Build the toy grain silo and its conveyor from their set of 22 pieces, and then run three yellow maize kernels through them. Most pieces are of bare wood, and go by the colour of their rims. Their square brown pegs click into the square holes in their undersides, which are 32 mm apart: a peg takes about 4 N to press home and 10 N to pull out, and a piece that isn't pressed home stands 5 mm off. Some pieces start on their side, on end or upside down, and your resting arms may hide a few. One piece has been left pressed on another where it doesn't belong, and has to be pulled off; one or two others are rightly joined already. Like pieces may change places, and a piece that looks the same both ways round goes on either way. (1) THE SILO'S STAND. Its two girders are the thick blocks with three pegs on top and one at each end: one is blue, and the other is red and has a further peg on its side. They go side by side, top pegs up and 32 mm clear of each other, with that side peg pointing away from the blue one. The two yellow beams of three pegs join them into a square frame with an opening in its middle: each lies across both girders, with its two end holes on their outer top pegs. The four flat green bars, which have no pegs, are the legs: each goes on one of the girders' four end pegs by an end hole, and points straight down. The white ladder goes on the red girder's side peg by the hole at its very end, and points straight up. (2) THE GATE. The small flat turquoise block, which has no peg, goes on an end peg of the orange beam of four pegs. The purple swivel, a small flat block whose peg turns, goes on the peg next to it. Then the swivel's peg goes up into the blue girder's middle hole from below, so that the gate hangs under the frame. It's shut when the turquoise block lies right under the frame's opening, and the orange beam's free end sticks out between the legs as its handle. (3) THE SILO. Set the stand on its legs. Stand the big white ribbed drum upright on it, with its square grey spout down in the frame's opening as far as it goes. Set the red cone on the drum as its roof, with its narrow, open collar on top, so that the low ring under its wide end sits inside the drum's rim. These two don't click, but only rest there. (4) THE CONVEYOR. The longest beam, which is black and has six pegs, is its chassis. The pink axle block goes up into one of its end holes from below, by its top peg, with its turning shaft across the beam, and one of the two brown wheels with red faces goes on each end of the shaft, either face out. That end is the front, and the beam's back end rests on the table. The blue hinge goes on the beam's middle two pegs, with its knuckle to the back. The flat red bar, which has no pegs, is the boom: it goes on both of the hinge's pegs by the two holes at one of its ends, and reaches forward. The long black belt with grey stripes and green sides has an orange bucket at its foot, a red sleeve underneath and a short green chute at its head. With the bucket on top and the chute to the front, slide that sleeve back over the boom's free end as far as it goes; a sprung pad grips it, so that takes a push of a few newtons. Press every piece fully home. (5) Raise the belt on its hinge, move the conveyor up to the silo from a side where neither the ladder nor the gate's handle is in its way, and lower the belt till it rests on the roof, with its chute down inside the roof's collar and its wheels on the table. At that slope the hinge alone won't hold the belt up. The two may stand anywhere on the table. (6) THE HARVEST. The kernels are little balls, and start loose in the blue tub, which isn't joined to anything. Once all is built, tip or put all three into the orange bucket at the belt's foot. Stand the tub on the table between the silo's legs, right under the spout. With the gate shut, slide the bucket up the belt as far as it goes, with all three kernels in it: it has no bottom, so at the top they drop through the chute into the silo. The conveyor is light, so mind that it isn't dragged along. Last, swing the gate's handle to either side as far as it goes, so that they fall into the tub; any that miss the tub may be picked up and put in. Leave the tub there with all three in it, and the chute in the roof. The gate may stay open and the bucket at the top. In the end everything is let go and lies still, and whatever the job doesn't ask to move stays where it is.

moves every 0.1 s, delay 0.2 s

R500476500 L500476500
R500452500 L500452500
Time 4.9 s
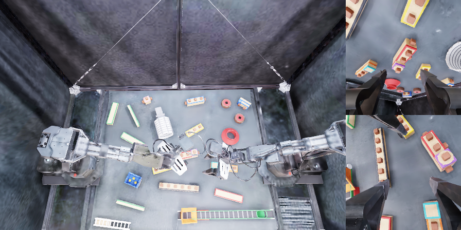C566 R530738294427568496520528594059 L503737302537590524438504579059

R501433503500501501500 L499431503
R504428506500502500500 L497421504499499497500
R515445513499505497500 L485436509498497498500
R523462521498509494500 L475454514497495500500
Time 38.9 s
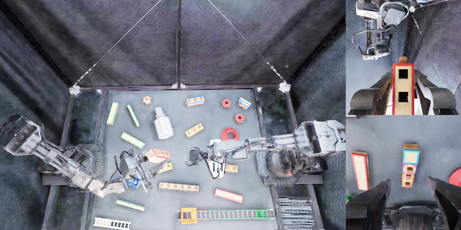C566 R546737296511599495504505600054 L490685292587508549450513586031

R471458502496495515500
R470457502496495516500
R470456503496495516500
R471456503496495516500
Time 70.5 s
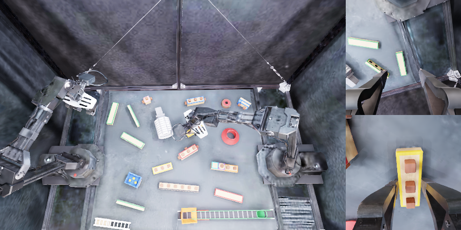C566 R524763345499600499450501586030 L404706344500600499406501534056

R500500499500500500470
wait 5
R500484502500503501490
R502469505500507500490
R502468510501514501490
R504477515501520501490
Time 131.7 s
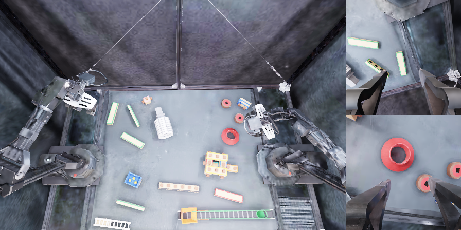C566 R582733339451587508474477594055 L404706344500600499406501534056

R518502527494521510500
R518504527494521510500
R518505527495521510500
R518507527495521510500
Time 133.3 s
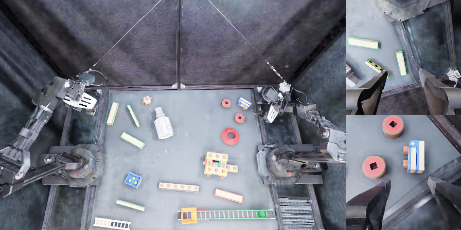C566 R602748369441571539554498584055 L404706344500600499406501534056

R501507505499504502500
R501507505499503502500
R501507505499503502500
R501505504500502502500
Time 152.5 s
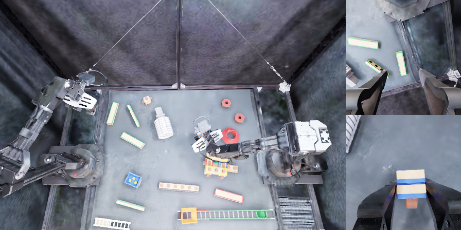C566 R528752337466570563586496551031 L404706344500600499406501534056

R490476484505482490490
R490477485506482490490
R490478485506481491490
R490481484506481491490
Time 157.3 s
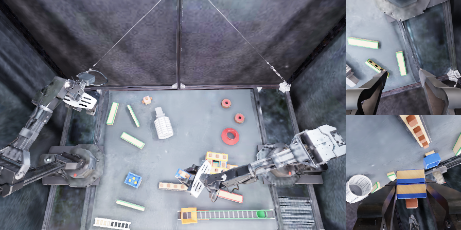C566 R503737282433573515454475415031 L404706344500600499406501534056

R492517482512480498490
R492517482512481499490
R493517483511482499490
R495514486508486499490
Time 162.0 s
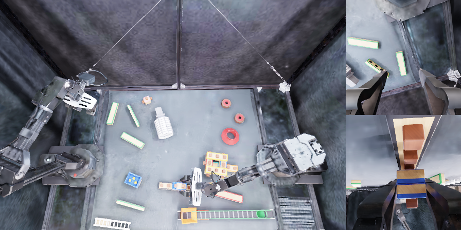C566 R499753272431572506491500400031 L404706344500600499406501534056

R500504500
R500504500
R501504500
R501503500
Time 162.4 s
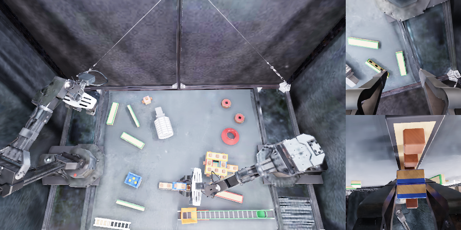C566 R499754272430571506491500400031 L404706344500600499406501534056

R501503500
R501503499
R501503500
R501503500
R501503500
R501503501
R500503500
R499503500
R499503500
R497499500
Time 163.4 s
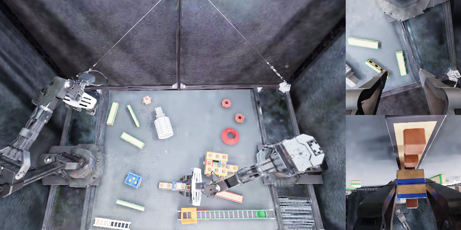C566 R499754272430572506491500400031 L404706344500600499406501534056

R496498500
R495497500
R495497500
R496498500
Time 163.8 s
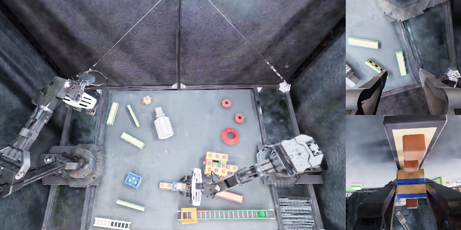C566 R499755272431572506491500400031 L404706344500600499406501534056

R496498500
R496498500
R496497500
R498498500
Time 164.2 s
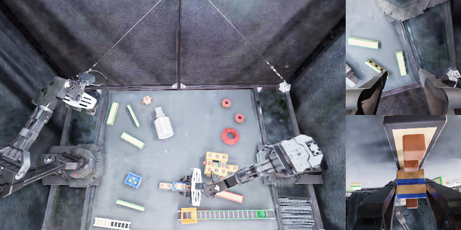C566 R499755272431572506491500400031 L404706344500600499406501534056

R498497501
R498497501
R499499501
R499499501
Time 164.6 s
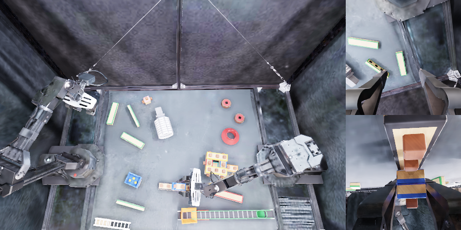C566 R498755272431572506491500400031 L404706344500600499406501534056

R499498501
hold
hold
hold
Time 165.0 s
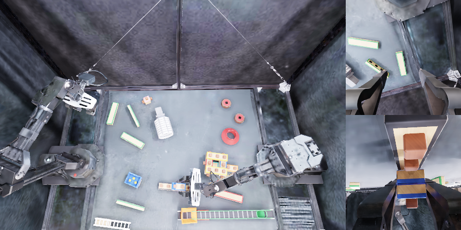C566 R498755272431572506491500400031 L404706344500600499406501534056

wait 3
R501503500
R501506500
R503510500
R504511500
R505514501
R507517501
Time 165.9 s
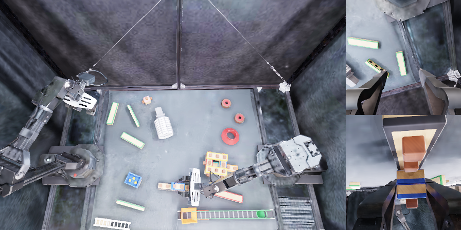C566 R497755272430571506491499400031 L404706344500600499406501534056

R509519501501500497490
R509520501500500496490
R510521501501500496490
R511522501501499496490
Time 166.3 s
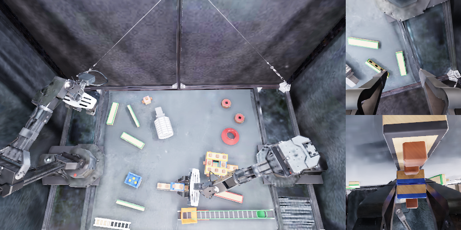C566 R497756272428569506491499400031 L404706344500600499406501534056

R511523501500500496490
R513525502500500495490
R513527502501500495490
R515530502501500494490
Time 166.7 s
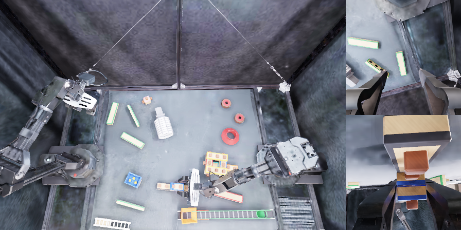C566 R496756272427568506491499400031 L404706344500600499406501534056

R500500500500500500490
R500500500
R502503500
R502504501
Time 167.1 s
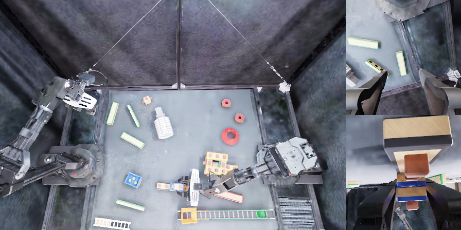C566 R496756272426567506491498400030 L404706344500600499406501534056

R502504500
R502504500500500499526
R502504500500500499526
R504504501500500499522
R505504502501500499505
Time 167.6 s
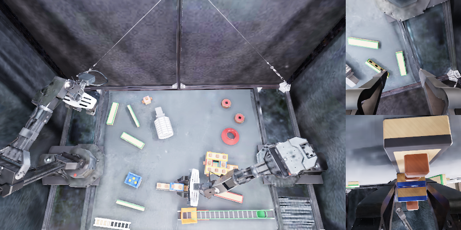C566 R496757272426568506491498400041 L404706344500600499406501534056

R518494500
R529482499
R534470496
R536467492
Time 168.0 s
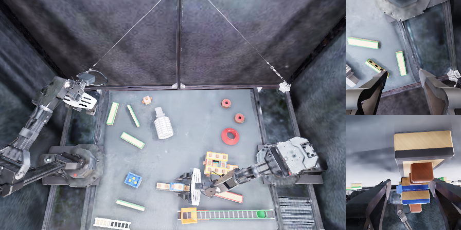C566 R499757273428569507490499401054 L404706344500600499406501534056

R539476490498500495500
R542483488497502490500
R532491489496503491500
R534497489495504488500
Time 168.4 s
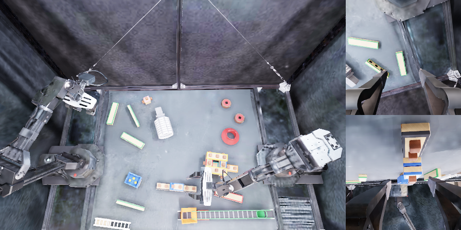C566 R511747272430571507490500400054 L404706344500600499406501534056

R540501490496504484500
R535502490496503487500
R537503489495504486500
R541504489496504484500
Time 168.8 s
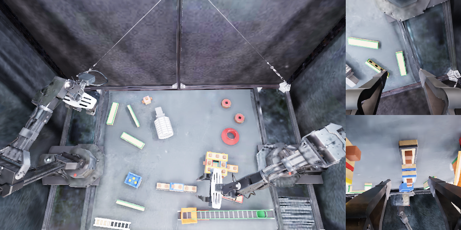C566 R522745270441580507487499401054 L404706344500600499406501534056

R535503491497503486500
R536502489497503485500
R540502489496503484500
R533501490497502487500
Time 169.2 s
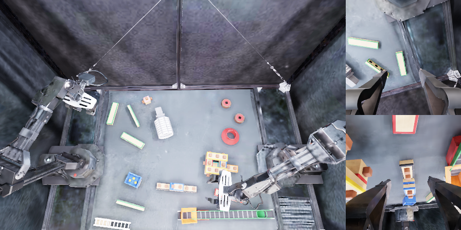C566 R533746268455589506482498402054 L404706344500600499406501534056

R534500489497502486500
R538501489497502484500
R532500490497502487500
R530500488497501487500
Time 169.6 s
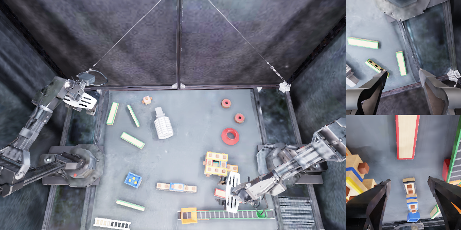C566 R545746266472596505478498402054 L404706344500600499406501534056

R529500489497501488500
R528499490498501488500
R522499492498501491500
R518502493499500492500
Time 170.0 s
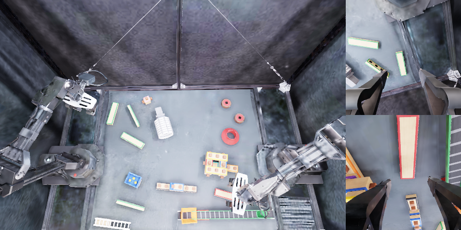C566 R554747264485599503475499403054 L404706344500600499406501534056

R515504493499499494500
R514506494499499495500
R513506495499499495500
R514507496500499495500
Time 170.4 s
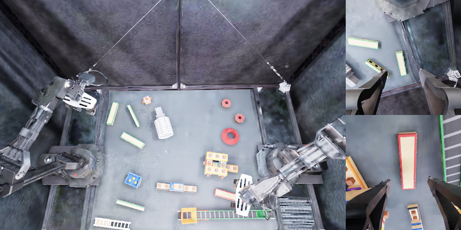C566 R560747262495600500473499404054 L404706344500600499406501534056

R514508497500500494500
R514508497500499494500
R513508498500499495500
R511507499501499496500
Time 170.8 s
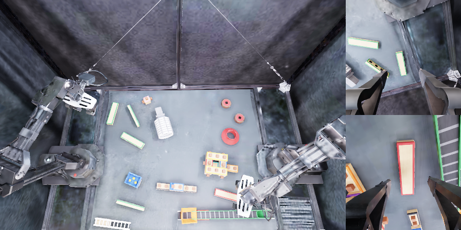C566 R563748261498600499473498404055 L404706344500600499406501534056

R508506500501499497500
R508505499501499497500
R507505500501499497500
R507505500502499498500
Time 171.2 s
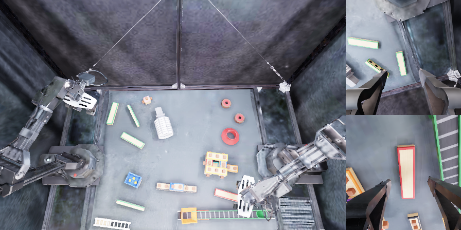C566 R564748261500600498472498404054 L404706344500600499406501534056

R506505500
R505504499
R502502500
R502501501
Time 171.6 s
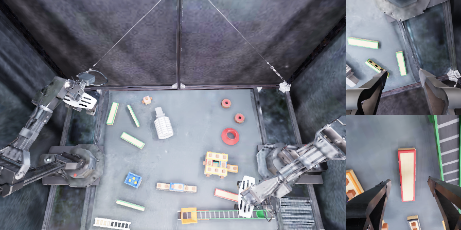C566 R565749261502600499473500404054 L404706344500600499406501534056

hold
hold
hold
hold
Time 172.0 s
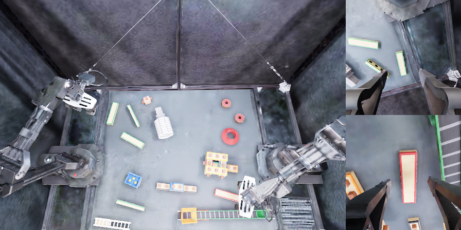C566 R566750261502600500473501404055 L404706344500600499406501534056

R501512501500500499491
R502522501500500499491
R501525502500500499494
R501521502
R500517502
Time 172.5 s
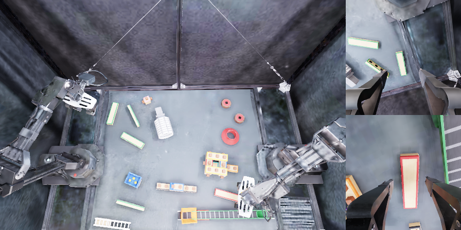C566 R566754261503600500473501404047 L404706344500600499406501534056

R499515501
R500513501
R499511501
R500510502
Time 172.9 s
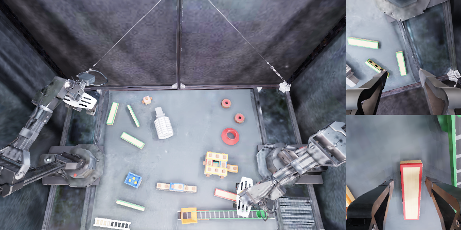C566 R567760261504600500473501404046 L404706344500600499406501534056

R499507502
R496502500
R494499499499500501500
R495499499
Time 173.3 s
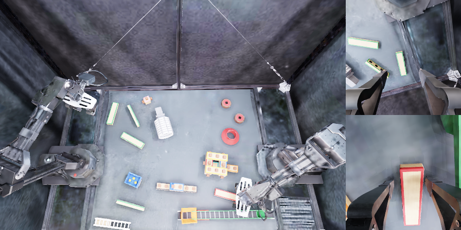C566 R567762261504600500473501404046 L404706344500600499406501534056

R494499499
R495499499
R495499499
R496500499
R496500500
R496499500
R496499500
R496499500500500501460
R497499500500500501460
R499500500500500501467
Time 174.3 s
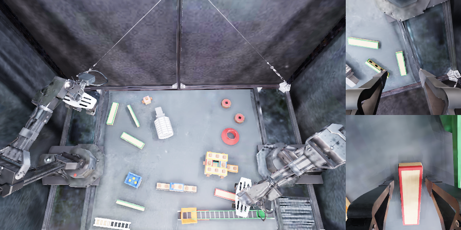C566 R566762261503600500473500404039 L404706344500600499406501534056

R499500500500500500470
R499499500500500500470
R500499500500501500470
hold
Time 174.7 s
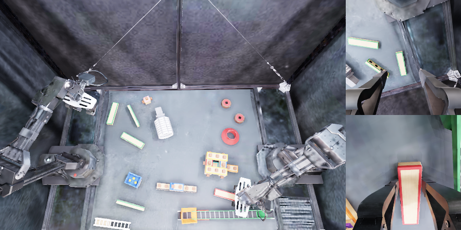C566 R565762261503600500473500404030 L404706344500600499406501534056

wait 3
R497480500500503500490
R495460500500506501490
R489454501500513501490
R484459503500520501490
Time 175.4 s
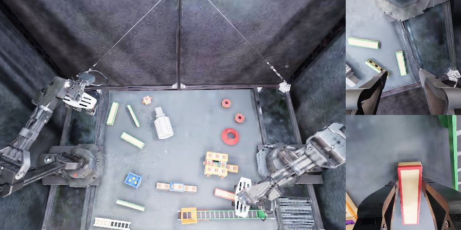C566 R565759261503600500471501404030 L404706344500600499406501534056

R481465505500523500490
R480465504499523500490
R480469504499522501490
R481473503499523501490
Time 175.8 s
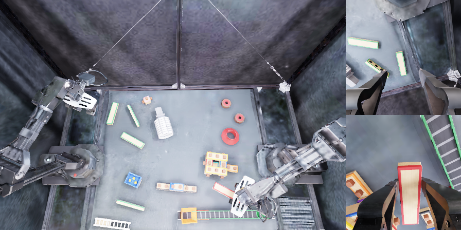C566 R560745262503600499450501414030 L404706344500600499406501534056

R480479502500523501490
R480483502500523500490
R480489503500522500490
R480491503499522500490
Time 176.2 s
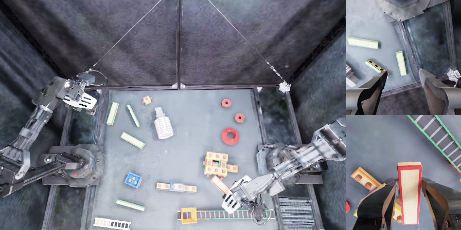C566 R553737264502600499427500432030 L404706344500600499406501534056

R480493503499522501490
R480494503500523500490
R480496503500523500490
R480497502500522500490
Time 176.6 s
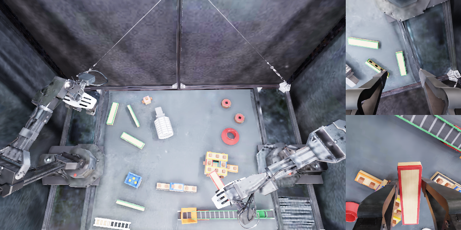C566 R547734265501600498411500455030 L404706344500600499406501534056

R480498503500522501490
R479498503500523501490
R479499503499523501490
R479498503499522501490
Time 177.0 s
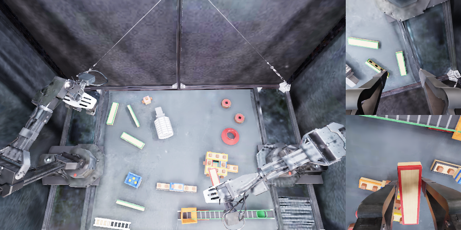C566 R541733266501600498402501482030 L404706344500600499406501534056

R479498504499522501490
R480498503500523501490
R480498503500523501490
R479497502499522501490
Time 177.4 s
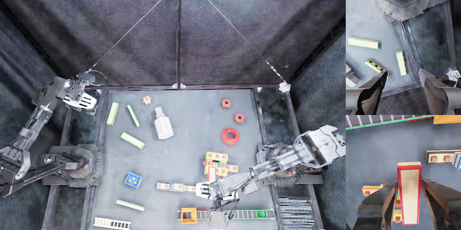C566 R535734268500600498401500511030 L404706344500600499406501534056

R479497503499522501490
R479497503499523501490
R479497503499523501490
R479496503499523501490
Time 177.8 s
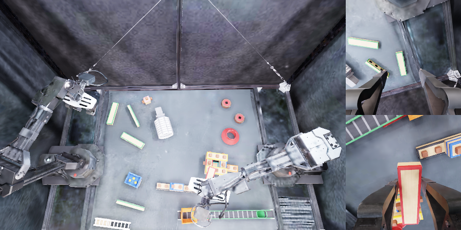C566 R529734269500600498408501539030 L404706344500600499406501534056

R479497503500522502490
R479497503500522502490
R479497502500522502490
R478497504499523502490
